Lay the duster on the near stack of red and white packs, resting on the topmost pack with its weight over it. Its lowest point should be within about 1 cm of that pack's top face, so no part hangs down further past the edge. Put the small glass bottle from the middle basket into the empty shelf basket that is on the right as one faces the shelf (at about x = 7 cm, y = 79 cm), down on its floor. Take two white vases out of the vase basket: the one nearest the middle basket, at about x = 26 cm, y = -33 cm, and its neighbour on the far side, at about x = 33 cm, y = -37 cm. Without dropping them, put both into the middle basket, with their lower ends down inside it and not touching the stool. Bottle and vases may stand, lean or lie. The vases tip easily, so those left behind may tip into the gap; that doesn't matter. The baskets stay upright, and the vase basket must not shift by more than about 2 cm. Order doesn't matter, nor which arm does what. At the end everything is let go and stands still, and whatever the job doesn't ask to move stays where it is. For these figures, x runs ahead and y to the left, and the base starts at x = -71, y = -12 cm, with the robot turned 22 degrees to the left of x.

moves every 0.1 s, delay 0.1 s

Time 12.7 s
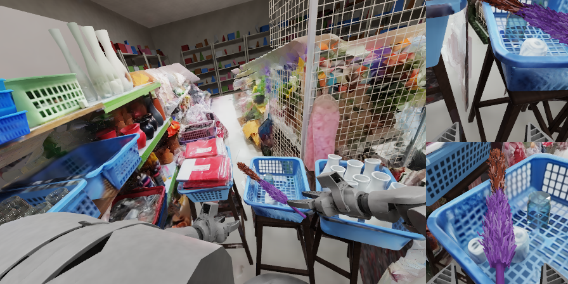C527 R557647371458560568589511545080e581604233 L488658362541567562588491453060e422592234 E525530

R481526541502499499500
R482525538
R486521535
R489515527
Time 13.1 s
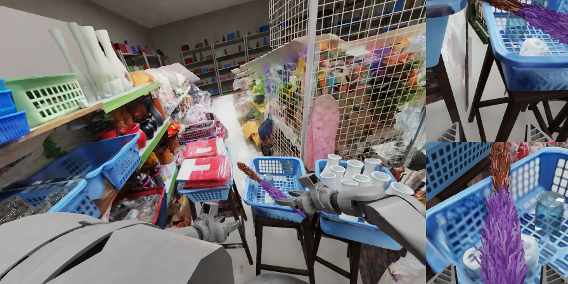C527 R549658385458559568588510546080e576604243 L488658362541567562588491453060e422592234 E525530

R492510521
R497504512501501500460
R500500505500501500460
R502499502500500499460
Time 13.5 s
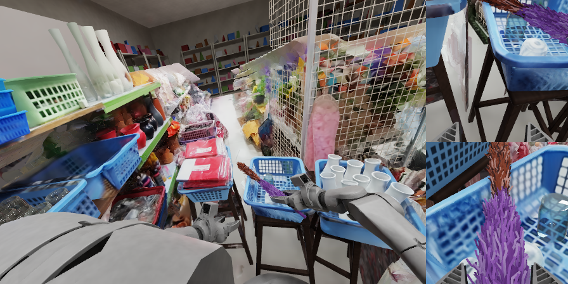C527 R546661390458559569588510546049e573603248 L488658362541567562588491453060e422592234 E525530

R503499502500500499464
R502500501500500499470
R502500501500500500473
R501500501500500500473
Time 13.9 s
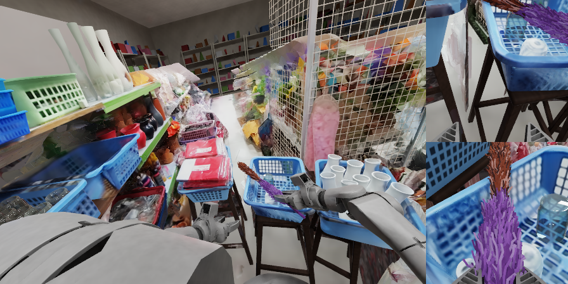C527 R547661390458559569588510546028e573603248 L488658362541567562588491453060e422592234 E525530

R501500501500500500473
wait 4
R500483500502502501490
R499466500503504501490
R498454499504505502490
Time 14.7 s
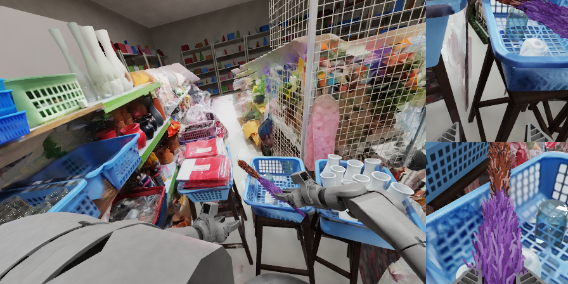C527 R547656391459558571589509545028e573603248 L488658362541567562588491453060e422592234 E525530

R495447498505505503490
R492443498506504504490
R488443497506502504490
R484444498506500503490
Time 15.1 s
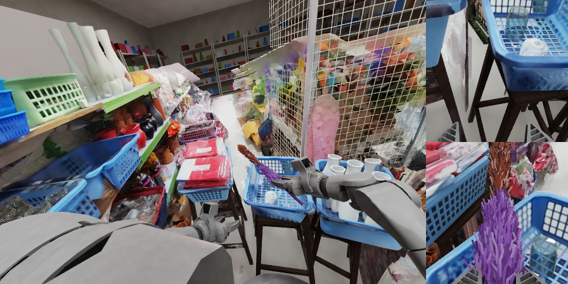C527 R545634391461551577591508540028e570604245 L488658362541567562588491453060e422592234 E525530

R480445499507499502490
R468452501506499501490
R456460503505498500490
R447471504503498499490
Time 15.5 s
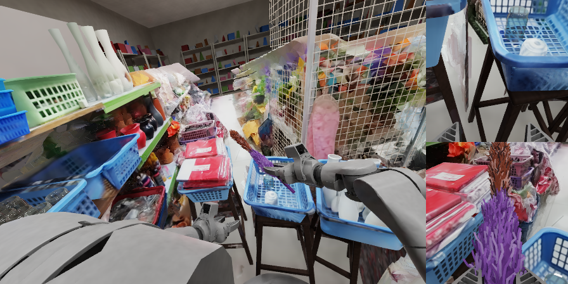C527 R535614391460543581591506542028e565604247 L488658362541567562588491453060e422592234 E525530

R445478505502499498490
R441485505501499497490
R442490505500499497490
R442496505499500497490
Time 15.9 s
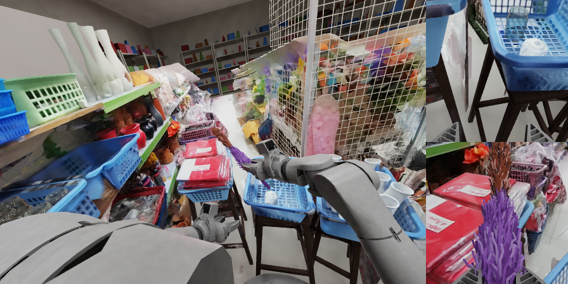C527 R509607393460543581590501544028e552601252 L488658362541567562588491453060e422592234 E525530

R441499505498500497490
R441507504497499497490
R444513505497499496490
R457520504496500496490
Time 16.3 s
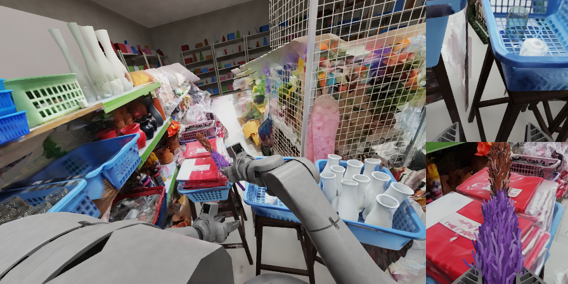C527 R486611395462549579589498545028e540596256 L488658362541567562588491453060e422592234 E525530

R469524503495500497490
R484523502496500498490e498494509
R492518501497500498490e505498508
R500510502
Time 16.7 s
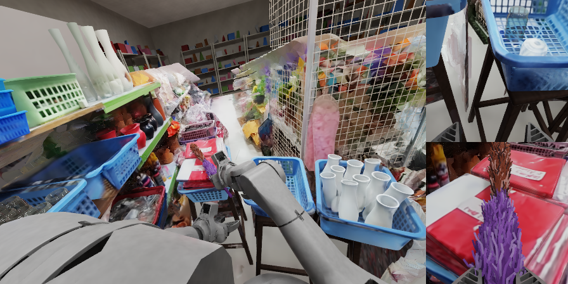C527 R477619395463554576589498545028e535593258 L488658362541567562588491453060e422592234 E525530

R499502501
R497499499
R497499499
R497499499
R497499499
R498499499
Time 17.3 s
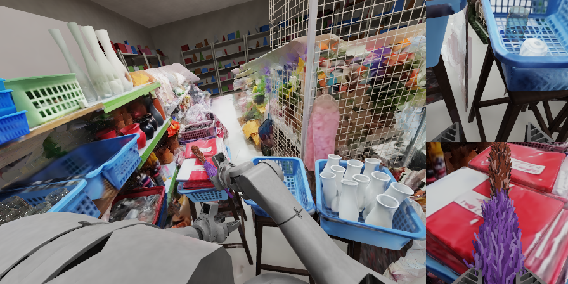C527 R478621396464555575589497545028e536592260 L488658362541567562588491453060e422592234 E525530

hold
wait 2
R499500500500500500533
R500500500500500500533
R500501500500500500528
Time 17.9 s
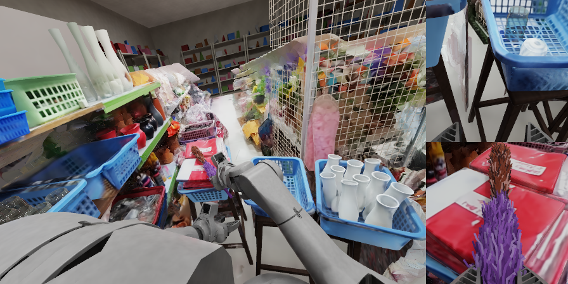C527 R477620396464555575589497545043e535592260 L488658362541567562588491453060e422592234 E525530

R500501500500500500506
hold
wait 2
R503487493504498502500
R506472486507496504500
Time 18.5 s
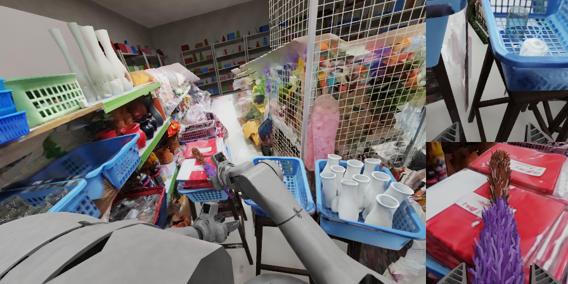C527 R477619396463554576589497545059e537593259 L488658362541567562588491453060e422592234 E525530

R518469484508493505500
R529473484508491505500
R551486491505495503500
R561498495501498501500
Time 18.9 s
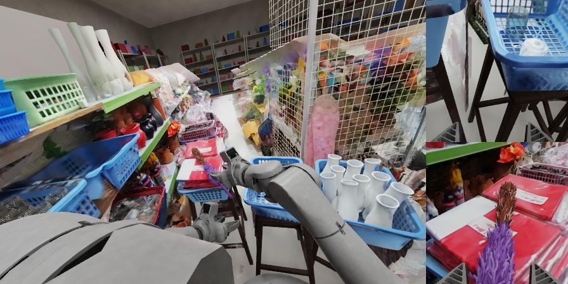C527 R485607389452543577584498554059e550600254 L488658362541567562588491453060e422592234 E525530

R563504497e548505496
R563505497499499499500e547502497
R566504501499499498500 L516497498501500502500
R564504500498500499500 L531495496502500503500
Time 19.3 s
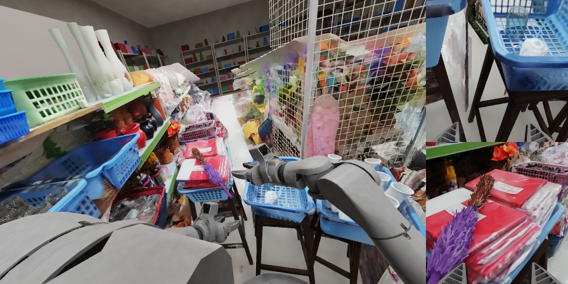C527 R508609387450543575583499556059e568602252 L489658362540567563588491453060e422592235 E525530

R562504500498500499509 L544492499503500505500
R562504500498500499509 L549491503504500506500
R563506501498501499523 L552489512505501506500
R563507501498501498519 L550490520505501507500
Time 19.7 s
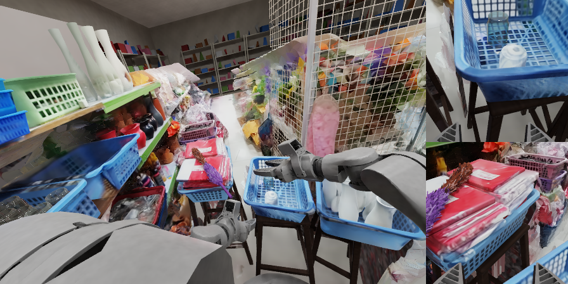C527 R532611386449546573582501557070e583600250 L508655361536567565588500452060e431598241 E525530

R563507501498501498511 L546491531505502507500
R564506502498501499500 L542491540505503507500
R564507501497501499500 L534494549504502507500
R564507501497501498500 L529496554503501506500
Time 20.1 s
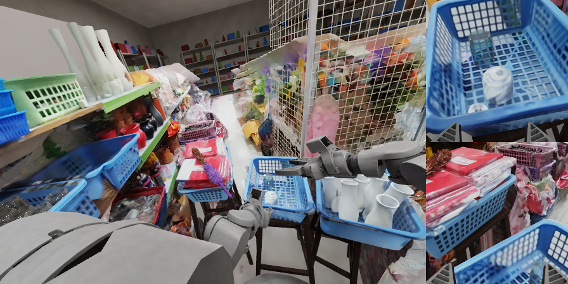C527 R556615386450550571582503557084e595596248 L526654373532566568585512449060e445606259 E525530

R564507502498501498500 L520505551498494506500
R564508503498501499500 L513514546493489505500
R564509503497501499500 L509518532489486502500
R563509504497501498500 L503519522488485501500
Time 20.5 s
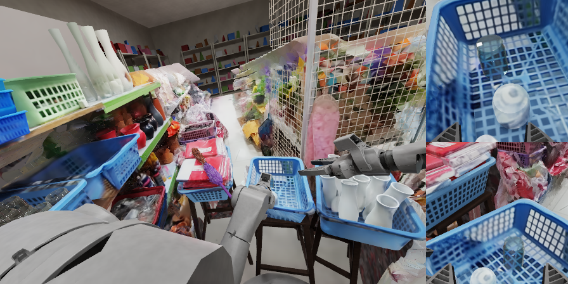C527 R582621385450554568583505556084e605590248 L532660393517573566590516459060e465605279 E525530

R561514504497501497500 L502521511488485500500
R560518504497501497500 L500520507488485499500
R552521505496501497500 L501518503489487498500
R544523507496501497500 L502515502491488498500
